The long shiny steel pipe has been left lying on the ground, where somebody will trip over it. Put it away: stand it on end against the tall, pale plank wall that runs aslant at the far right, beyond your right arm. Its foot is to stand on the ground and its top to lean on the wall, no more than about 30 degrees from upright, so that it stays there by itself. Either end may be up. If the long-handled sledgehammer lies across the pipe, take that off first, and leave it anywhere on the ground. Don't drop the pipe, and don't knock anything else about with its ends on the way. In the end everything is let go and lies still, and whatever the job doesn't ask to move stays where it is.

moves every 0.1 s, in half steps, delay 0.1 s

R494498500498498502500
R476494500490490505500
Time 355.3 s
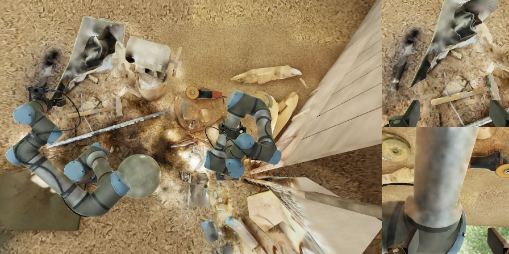C577 R597829322516558580401507515088 L358826348500586550600501499088

R448488500481478512500
R418480499471466516500
R393470495464456523500
R370458487454448530500
R356444480447444535500
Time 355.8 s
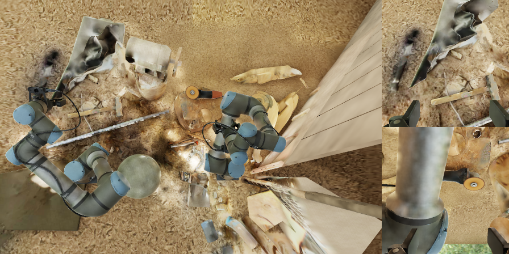C577 R581825322491573568400496491088 L358826348500586550600501499088

R343428475441440539500
R337412471437440541500
R333396474434442546500
R330384478430446546500
R331376490428452546500
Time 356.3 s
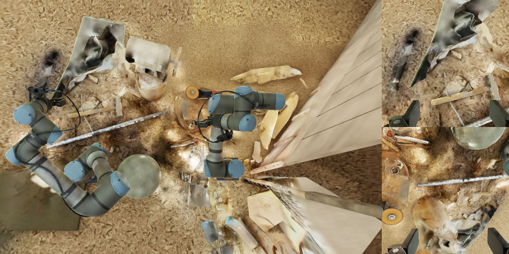C577 R544805316444582512422452461088 L358826348500586550600501499088

R330378504427460542500
R329386522427468538500
R328400534428474532500
R329420546430482526500
R332442550435488519500
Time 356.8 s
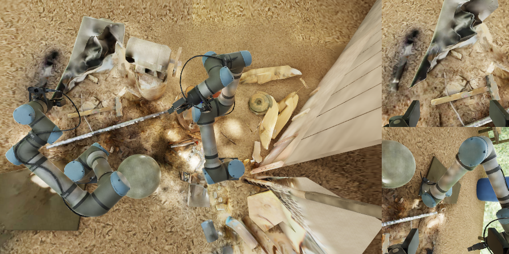C577 R505779319427549453452414483088 L358826348500586550600501499088

R340466551443492515500
R355484546451496510500
R377500540460498505500
R406506530470500500500
R441508519484500499500
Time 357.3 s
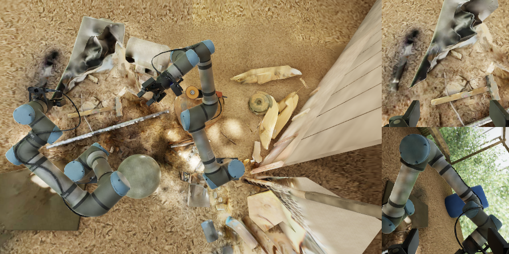C577 R471773330426519435461410518088 L358826348500586550600501499088

R475504508492500501500
R494500500
hold
hold
hold
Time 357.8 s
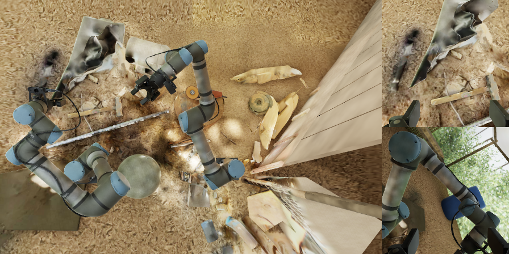C577 R466773331426515434461411523088 L358826348500586550600501499088

R490494503496502498500
R465474509484506497500
R427450520465510495500
R388432531449516490500
R353438546436522481500
R324460557429528472500
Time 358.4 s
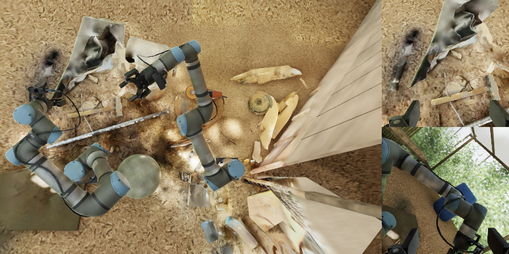C577 R451766336422503438460421547088 L358826348500586550600501499088

R305504562427532462500
R294560557430534450500
R302620537433536439500
R324674509442534431500
R362710477450530424500
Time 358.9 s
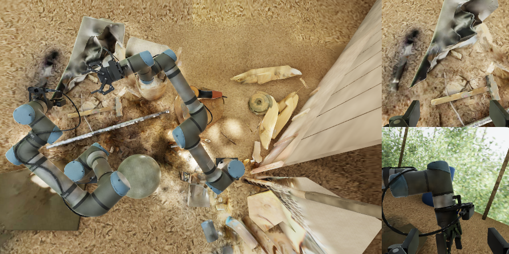C577 R405778349408506460460477589088 L358826348500586550600501499088

R404726452461522423500
R442724435472518428500
R478696428481512437500
R499652434488508451500
R508592455491504469500
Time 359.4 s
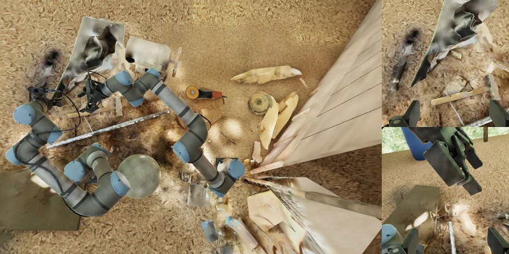C577 R388828337418548468476521595088 L358826348500586550600501499088

R506536479497500486500
R503502494
R500492498
hold
hold
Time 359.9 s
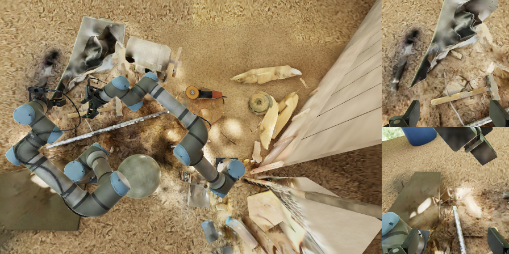C577 R389836333423555468479526594088 L358826348500586550600501499088

hold
hold
R498526502504500498500
R496594504511500489500
R497686508520498474500
R508768505527496462500
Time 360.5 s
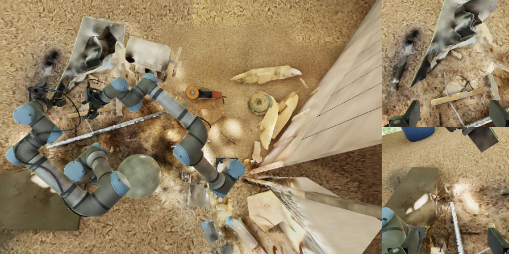C577 R388846334426560470480523595088 L358826348500586550600501499088

R528814500534490453500
R528710498523492468500
R543710490523488466500
R565728485525486462500
R557694485523486468500
